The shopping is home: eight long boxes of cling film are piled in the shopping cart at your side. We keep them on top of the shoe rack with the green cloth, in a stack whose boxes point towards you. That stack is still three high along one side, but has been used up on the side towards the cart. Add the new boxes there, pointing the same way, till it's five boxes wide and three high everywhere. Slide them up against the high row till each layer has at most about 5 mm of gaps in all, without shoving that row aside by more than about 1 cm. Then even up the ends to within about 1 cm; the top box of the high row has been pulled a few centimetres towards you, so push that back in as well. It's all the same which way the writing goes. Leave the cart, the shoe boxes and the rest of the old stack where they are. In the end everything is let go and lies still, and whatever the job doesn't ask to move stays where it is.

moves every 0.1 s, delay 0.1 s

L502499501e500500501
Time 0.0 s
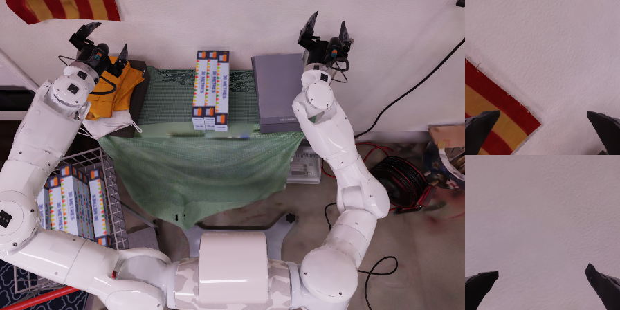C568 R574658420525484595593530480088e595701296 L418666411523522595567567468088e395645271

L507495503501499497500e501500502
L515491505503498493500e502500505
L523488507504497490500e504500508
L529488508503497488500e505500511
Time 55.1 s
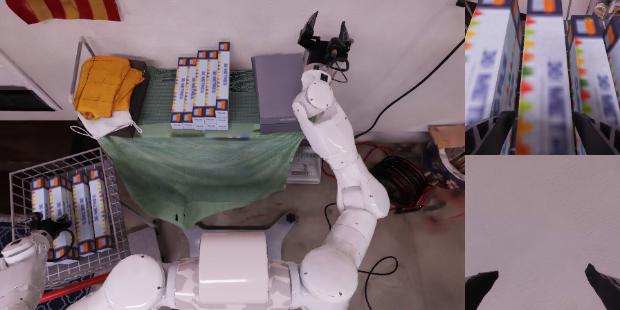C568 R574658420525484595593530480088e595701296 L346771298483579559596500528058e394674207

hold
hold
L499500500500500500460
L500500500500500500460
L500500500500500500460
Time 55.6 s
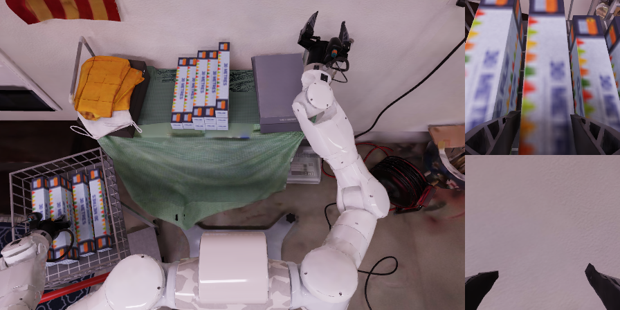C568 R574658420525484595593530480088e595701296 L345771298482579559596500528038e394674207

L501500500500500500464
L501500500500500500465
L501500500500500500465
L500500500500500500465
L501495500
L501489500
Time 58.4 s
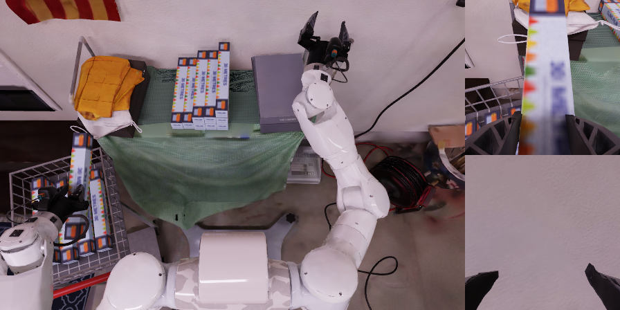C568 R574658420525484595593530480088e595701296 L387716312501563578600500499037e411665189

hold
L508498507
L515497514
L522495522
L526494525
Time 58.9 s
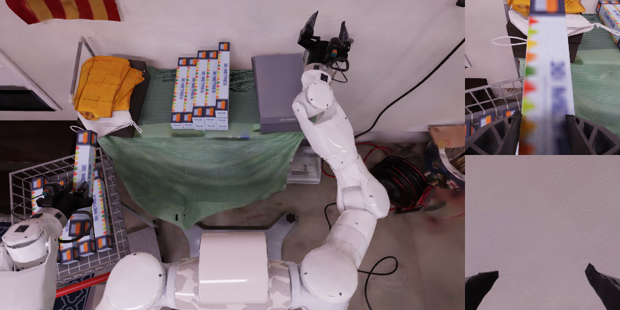C568 R574658420525484595593530480088e595701296 L391715317501563578600499499037e408665191

L528493526
L528493526
L528493527
L528493526
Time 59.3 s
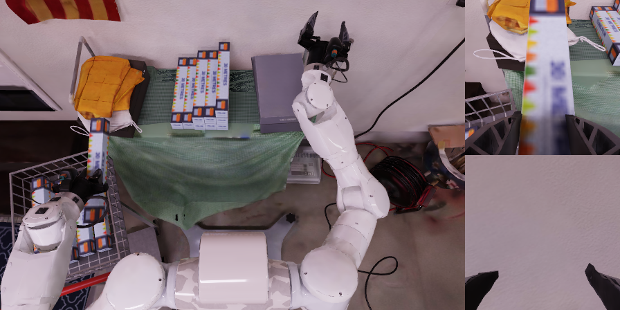C568 R574658420525484595593530480088e595701296 L402713327501563578600499500037e401668199

L528493526
L528493527
L528493527
L528494527499502501490
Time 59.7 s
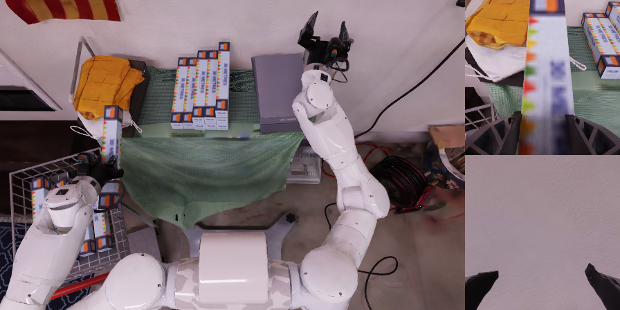C568 R574658420525484595593530480088e595701296 L412710336501563578600499499037e393669211

L528495528
L526496529
L526497529499501501490
L525497530498501501490
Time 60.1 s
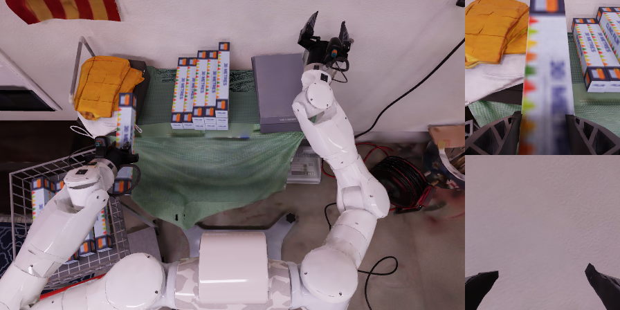C568 R574658420525484595593530480088e595701296 L422709347501565576600500499037e386671229

L526497530498502500490
L524498531497501500490
L523499532497501501490
L524498532498501501490
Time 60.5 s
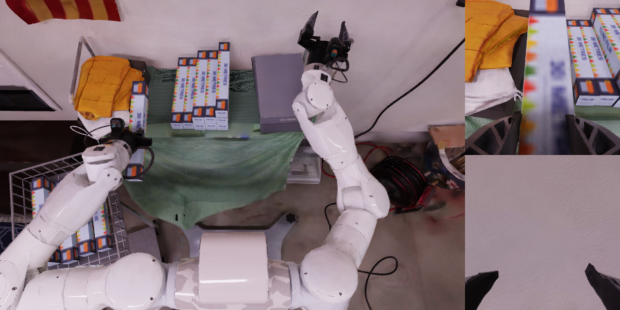C568 R574658420525484595593530480088e595701296 L429709357502567574600499499037e384673246

L523498532497501500490
L522498533497501500490
L520498533497500501490
L520500533496500501490
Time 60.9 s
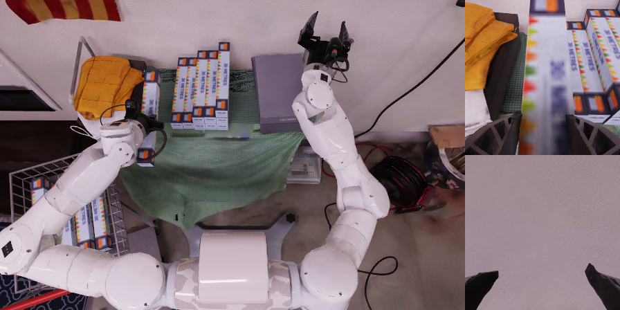C568 R574658420525484595593530480088e595701296 L438709371502571570600499498037e388676267

L520500534495501501490
L519500533496501501490
L518500534496500501490
L518501534495500501490
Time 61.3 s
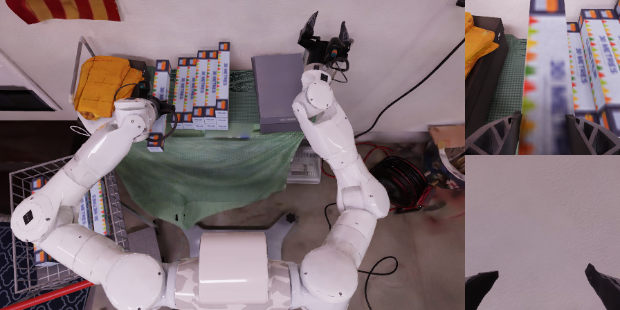C568 R574658420525484595593530480088e595701296 L445710384502576565600499498037e396676283

L518500534495500501490
L518501533496500501490
L517503534496500501490
L517504533496500501490e531486528
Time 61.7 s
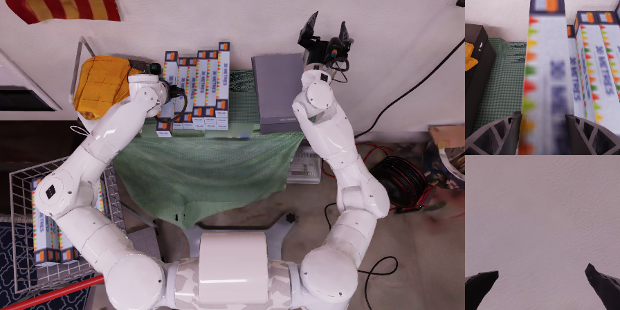C568 R574658420525484595593530480088e595701296 L451712397501581559600499499037e406675296

L517508532497501500490e531487524
L513510532498501501490
L511514531
L511520528
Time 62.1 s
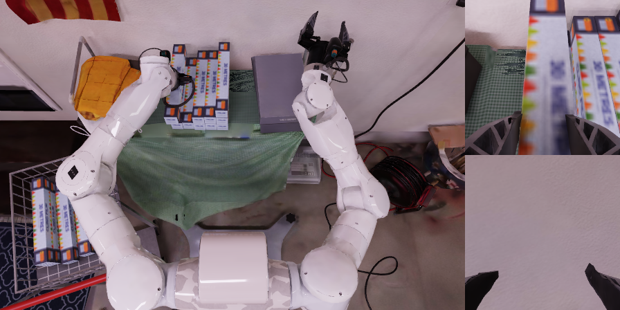C568 R574658420525484595593530480088e595701296 L456716410502583556600499498037e418673305

L510526524e529499515
L507527521e528497513
L503513515
L502510507
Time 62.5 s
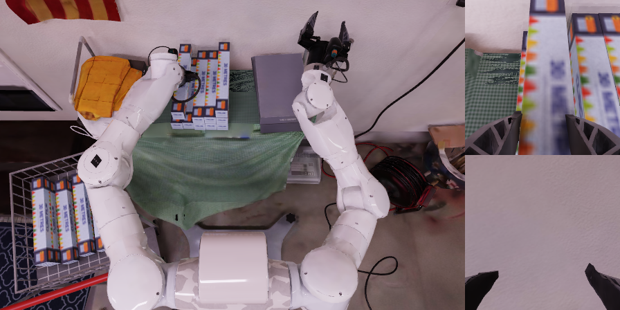C568 R574658420525484595593530480088e595701296 L458726418502583555600499498037e426673310

L503513503
L501517501
L501515501e505498502
L501511501e505495502
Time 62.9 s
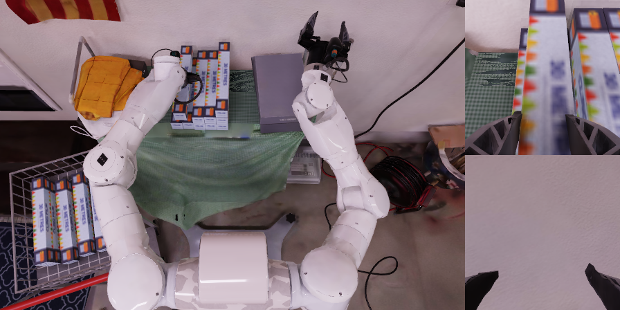C568 R574658420525484595593530480088e595701296 L459732419503583555600498498037e428674311

L500506501
L501503502
L501505501
L501508501
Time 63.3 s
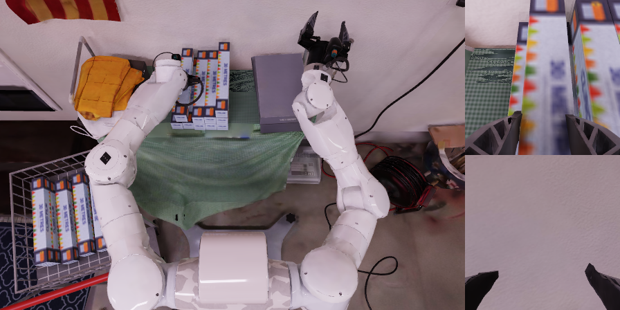C568 R574658420525484595593530480088e595701296 L459734419502583556600499498037e429674311

L501508501
L501504500
Le503495501
Le503495501
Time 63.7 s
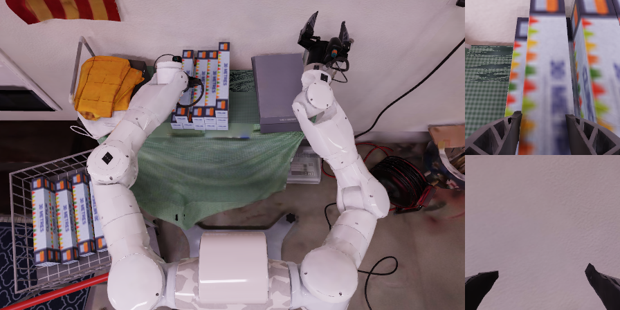C568 R574658420525484595593530480088e595701296 L459736419502583556600498498037e429675311

hold
hold
hold
L500499500499500501521
L500499500499500501521
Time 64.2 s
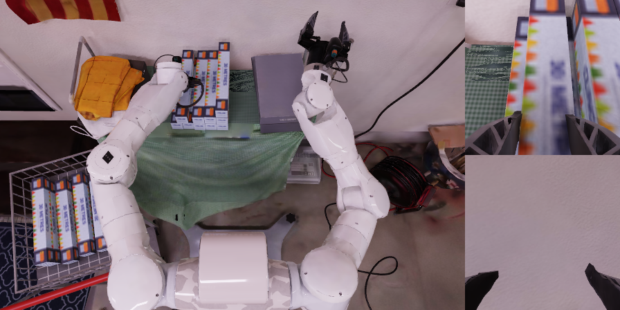C568 R574658420525484595593530480088e595701296 L459736419502583556600499498038e429674311

L500499501500500500518
hold
hold
hold
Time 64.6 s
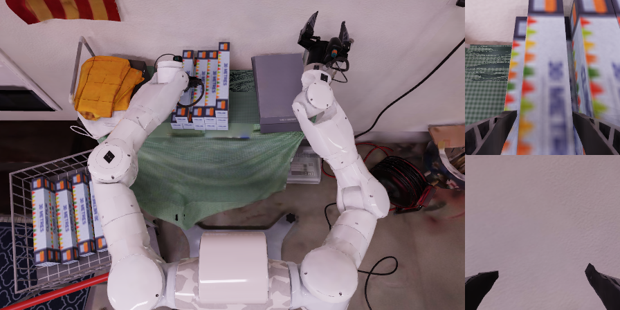C568 R574658420525484595593530480088e595701296 L459736419502583555600499498057e430674311

hold
L499496501501495494500
L499493502501491488500
L496496503500489485500
L496500505499488484500
L498502506499488484500
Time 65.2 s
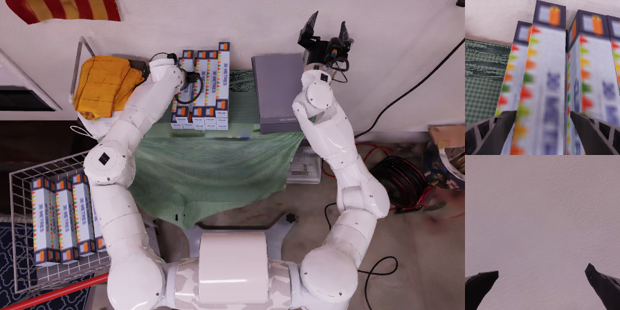C568 R574658420525484595593530480088e595701296 L461733421511581557598481509057e428675311

L502503506499488484500
L509504502499493491500
L516505499
L515503498
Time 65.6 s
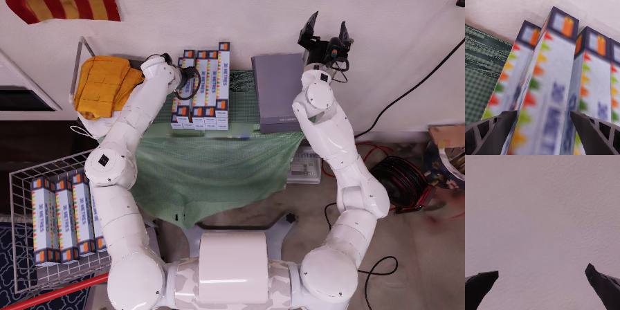C568 R574658420525484595593530480088e595701296 L463733423517579559591464522057e428677311

L510503498
L495491498499504506500
L487479499499507511500
L489463487501508514500
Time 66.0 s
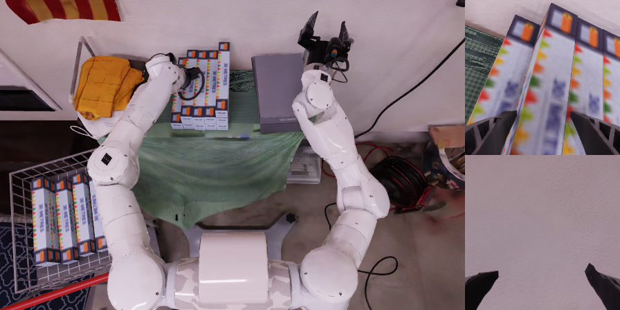C568 R574658420525484595593530480088e595701296 L464731422516581557594469517057e429676311

L496457472501509515500
L500472478501507509500
L496489494501502503500
L495501499
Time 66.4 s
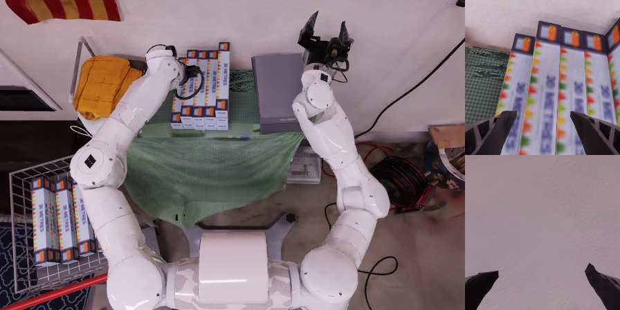C568 R574658420525484595593530480088e595701296 L462719415510582557598483507057e423669308

L498501500
L498501500
hold
hold
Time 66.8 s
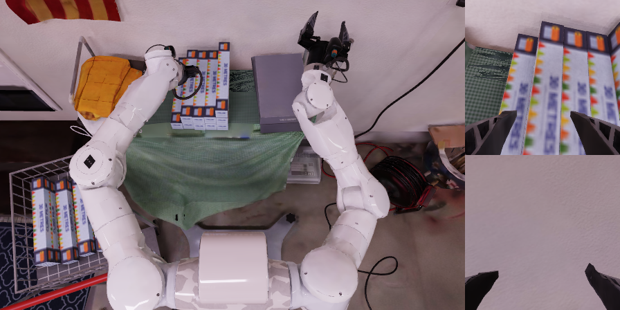C568 R574658420525484595593530480088e595701296 L462719416509582557598483508057e421669307

hold
L493499487501500502500
L487498474503501503500
L481497468504501503500
L477497467504500503500
L479497467504500502500
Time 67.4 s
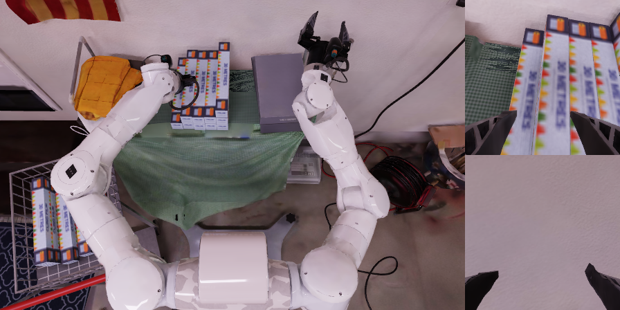C568 R574658420525484595593530480088e595701296 L457718404507579561599487505057e411669300

L479496467504501502500
L479496467504501503500
L479496468504500503500
L480497467503500503500
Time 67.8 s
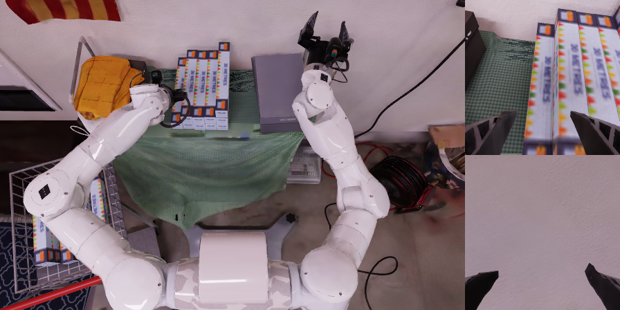C568 R574658420525484595593530480088e595701296 L451717391506576565599490503057e399670288

L480497467503501503500
L480496468504501502500
L479497467504500502500
L480497467504500502500
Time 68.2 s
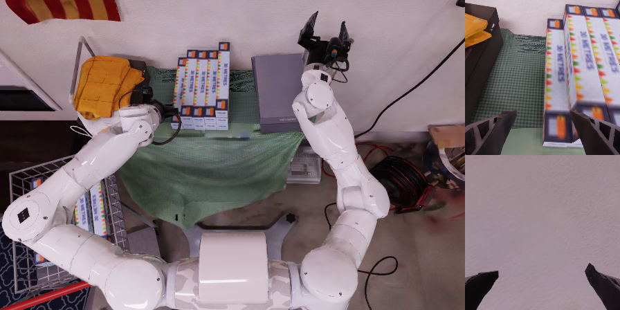C568 R574658420525484595593530480088e595701296 L444716378504573569600494500057e391671275

L481497467504500502500
L479499468503500502500
L478501469503500501500
L477501470502500501500
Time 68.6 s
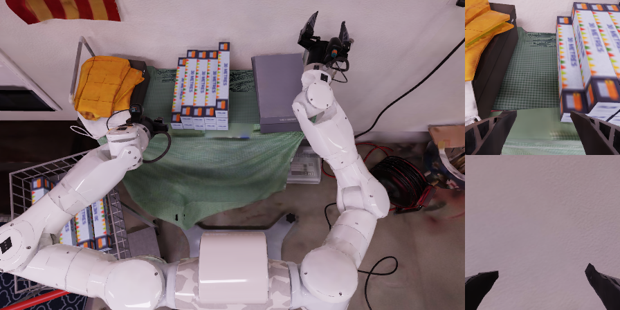C568 R574658420525484595593530480088e595701296 L437715367502569572600497500057e386673261

L475504470501499501500
L473506472
L473507473501498501500
L471509475
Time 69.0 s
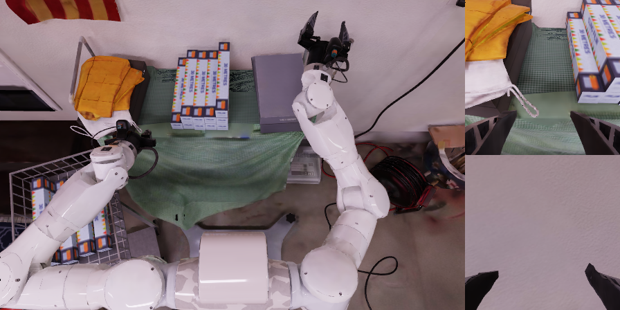C568 R574658420525484595593530480088e595701296 L426716355500567574600500500057e384675243

L471511475499498500500
L470512477498497499500
L470513479498497499500
L468514480498497500500
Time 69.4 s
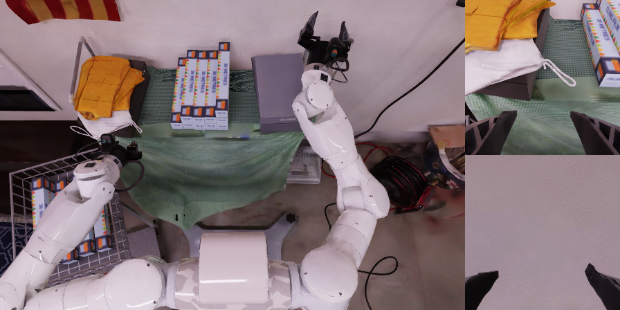C568 R574658420525484595593530480088e595701296 L415720347498568573600500502057e386677228

L468514480498496500500
L468514480498496499500
L468514481497496499500
L467514481497496499500
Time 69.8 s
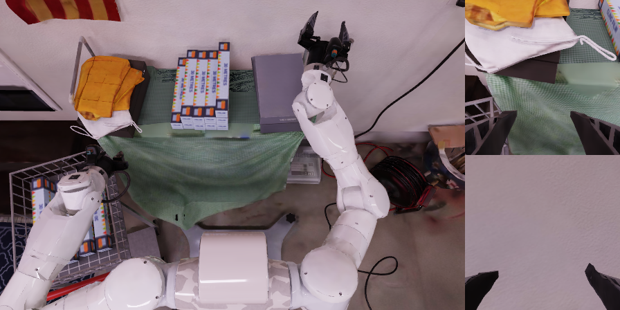C568 R574658420525484595593530480088e595701296 L403725340495570572600500506057e389677218

L469514481498497499500
L468514480498496499500
L468514480498496499500
L468514481498497500500e508490486
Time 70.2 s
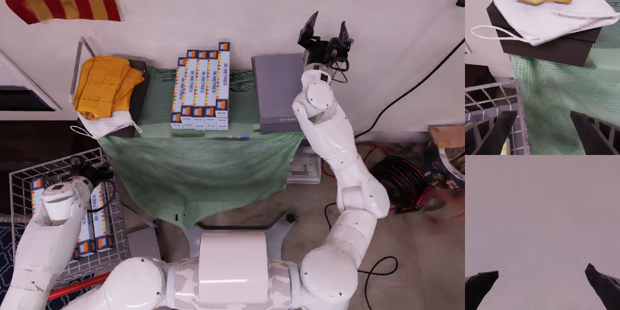C568 R574658420525484595593530480088e595701296 L391730333494571570600500510057e392676210

L468514480497497500500e507488488
L468514480497496500500
L468513481498496499500
L469514480498497499500
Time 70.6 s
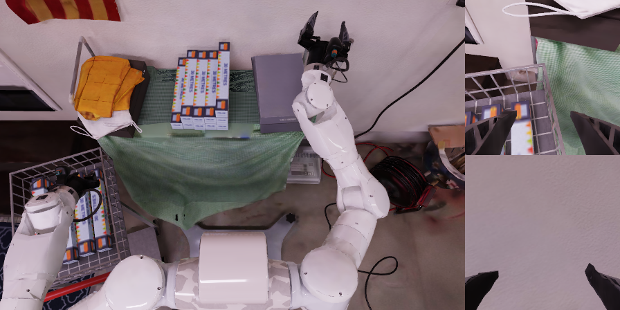C568 R574658420525484595593530480088e595701296 L379735326491573568599500513057e395673206

L468514480498497500500
L468514480498496500500
L469513481497496499500
L470513481497497499500
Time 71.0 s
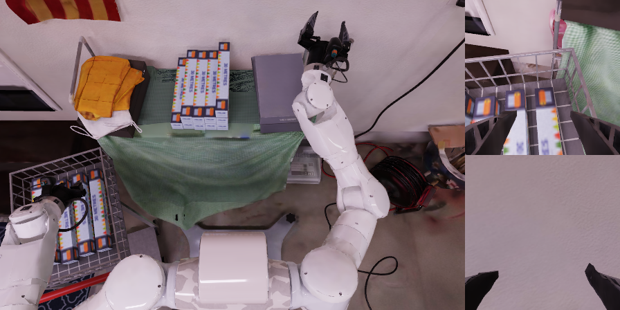C568 R574658420525484595593530480088e595701296 L367740319489575565598500517057e396672204

L469513481498497500500
L469514480498497500500
L469513481498497499500
L469513481498497499500
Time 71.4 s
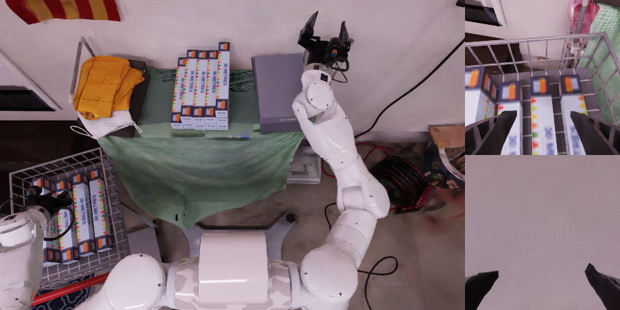C568 R574658420525484595593530480088e595701296 L355745312487576563598500521057e396671204

L470513482498497500500
L471513482498498500500
L472515483498498499500
L471516483498497499500
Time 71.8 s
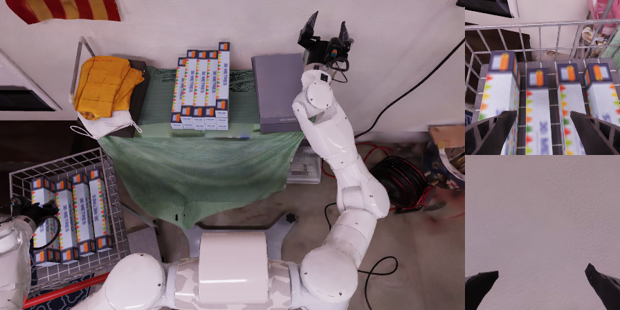C568 R574658420525484595593530480088e595701296 L343750305485578561597500524057e395671206

L474515485
L484510490
L489511492499499500500
L490513494
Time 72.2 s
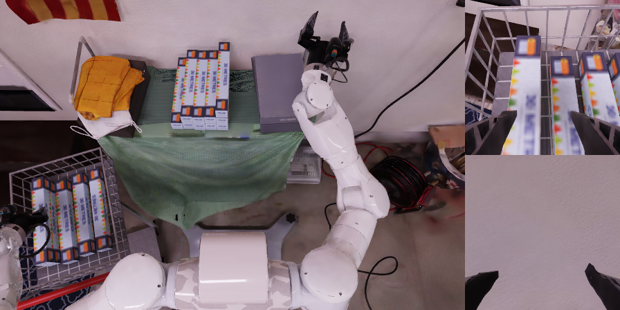C568 R574658420525484595593530480088e595701296 L335754300483578560596500527057e394671208

L490512494e495499509
L493509497
L495509496
L496508496
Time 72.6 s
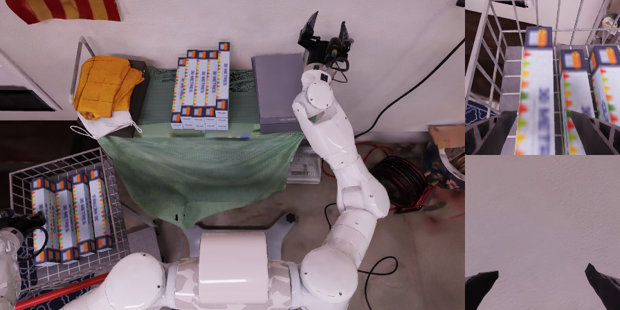C568 R574658420525484595593530480088e595701296 L331759298483578560596500527057e392671211

L496506497
L496505498
L496504499
L497504499
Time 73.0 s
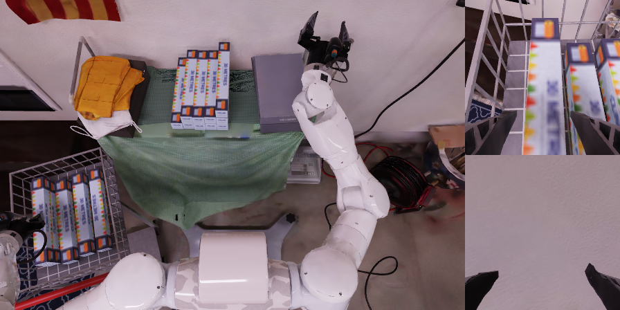C568 R574658420525484595593530480088e595701296 L329761297483579559596501527057e392672212

L499503500
hold
L501499502
L501499502
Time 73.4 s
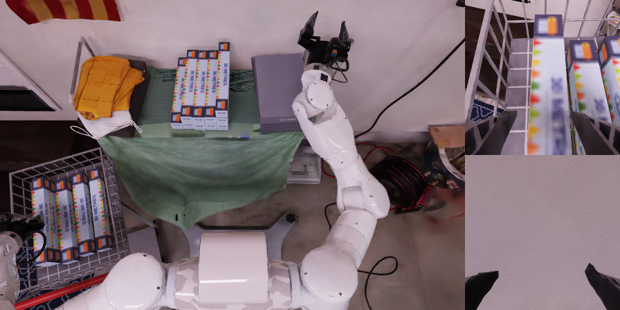C568 R574658420525484595593530480088e595701296 L329762297483579560596500527057e391672213

L501499502
L501499502
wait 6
L500507500
L500513499
L501515499
L500512499
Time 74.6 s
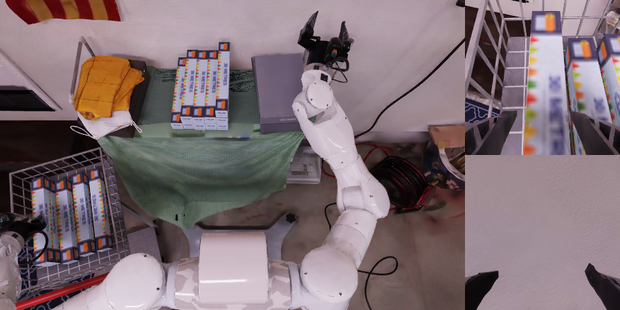C568 R574658420525484595593530480088e595701296 L329765297484578560596499526057e391673214

L499510499
L498509499
L498508499
L498508499
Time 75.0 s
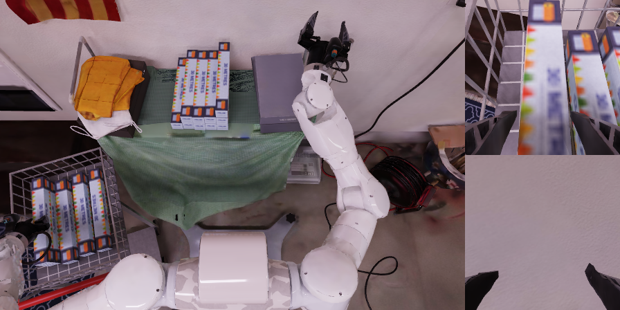C568 R574658420525484595593530480088e595701296 L330768297484578560597499526057e390674215

L498508499
L498506499
L498502499
L498501499
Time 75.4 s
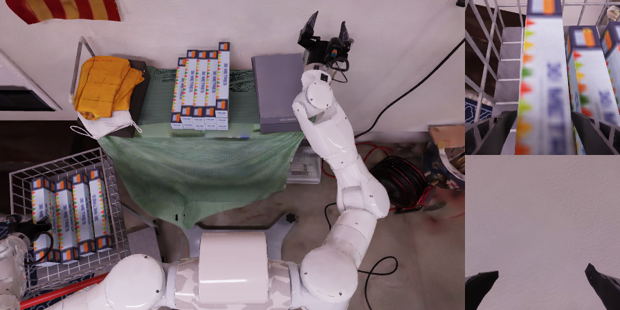C568 R574658420525484595593530480088e595701296 L330771297484579560597499526057e389675216

L498501499
L498500499
L498500499
L498501499
L498501498
L498501498
L498500499
L498500499
L498501498
L498501498
L498501498499500501460
L498501498499500501460
L499501499499500500460
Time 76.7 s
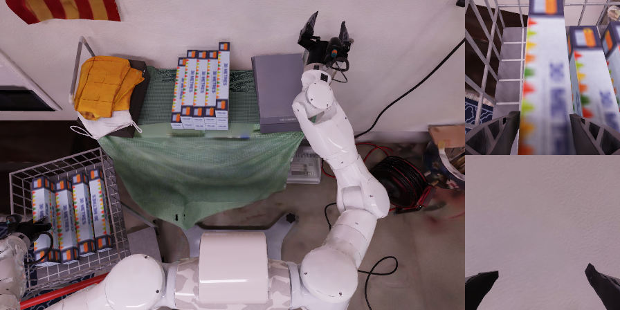C568 R574658420525484595593530480088e595701296 L329771297484579560597500526037e389675216

L499501499499500500465
L499500498499500500465
L499500498500500500465
L499495498
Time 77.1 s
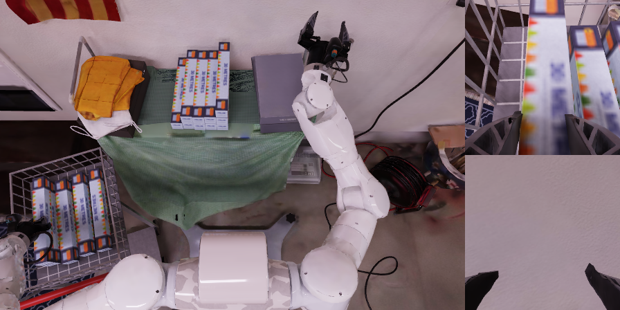C568 R574658420525484595593530480088e595701296 L329770297484579559597499526037e389674216

L500490498
L500468499
L500449498
L504439501502501501490
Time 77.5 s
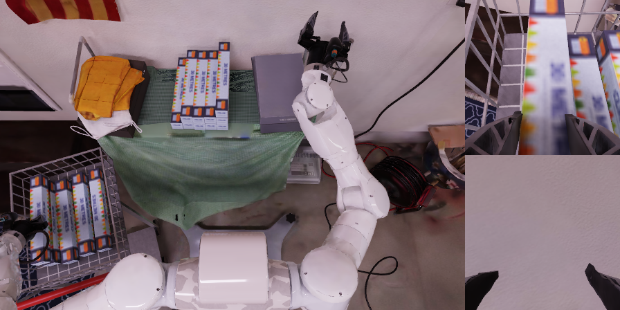C568 R574658420525484595593530480088e595701296 L330762297485579559597499526037e391672213

L511442500502502501490
L527450505504505502490
L538457508506507502490
L546463509507508501490
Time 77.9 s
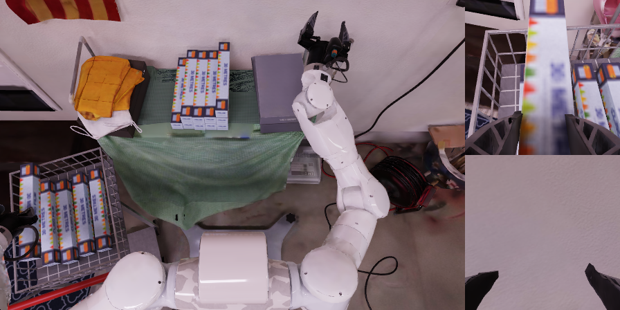C568 R574658420525484595593530480088e595701296 L340738301489575565598499519036e397666203

L546464510507508502490
L547466511507509502490e519489481
L546466512507509502490e517490483
L546467510507509502490
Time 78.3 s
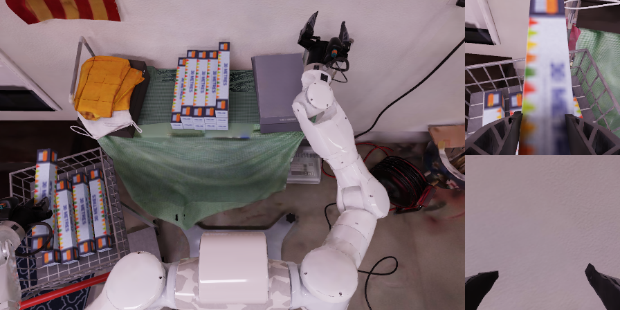C568 R574658420525484595593530480088e595701296 L359724306496568573600499506036e404663195

L548466511507509501490
L528478506505505501490
L508492501
hold
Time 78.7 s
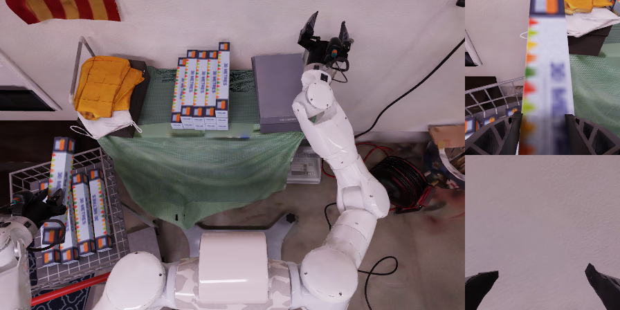C568 R574658420525484595593530480088e595701296 L371716309502563577600500498036e408662191

hold
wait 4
L504499503
L509498507
L519496514
